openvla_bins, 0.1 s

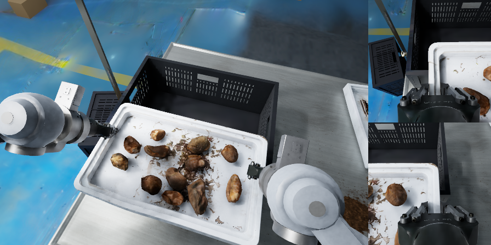R 207 127 600, 15 7 99, 96 24 -16, 27. L -220 21 673, 15 7 99, 95 25 -17, 27. Camera 869, 0 -56 -83

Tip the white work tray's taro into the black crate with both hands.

131 120 134 130 128 128 0 131 120 134 129 129 128 0
